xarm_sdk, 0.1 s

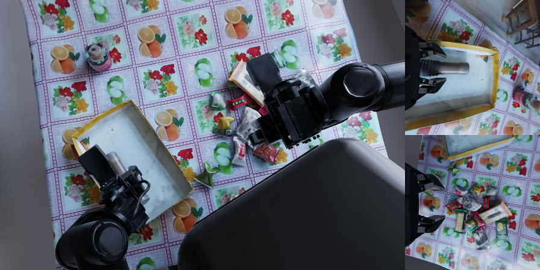R 209 -169 163, 1 -1 -100, -14 -99 1, 60. L 315 177 37, 42 3 -91, 9 -100 1, 50. Camera 159 36 890, 17 -10 -98, -51 -86 0
right.set_servo_cartesian([209.1, -169.0, 163.5, 179.6, -0.4, -8.3])
right.set_gripper_position(479)
left.set_servo_cartesian([315.3, 177.3, 36.8, 179.5, -25.0, 5.2])
left.set_gripper_position(402)

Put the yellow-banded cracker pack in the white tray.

right.set_servo_cartesian([165.1, -130.3, 134.4, 179.7, 0.0, 8.5])
right.set_gripper_position(467)
left.set_servo_cartesian([316.2, 180.5, 63.3, 180.1, -25.1, 4.6])
left.set_gripper_position(455)
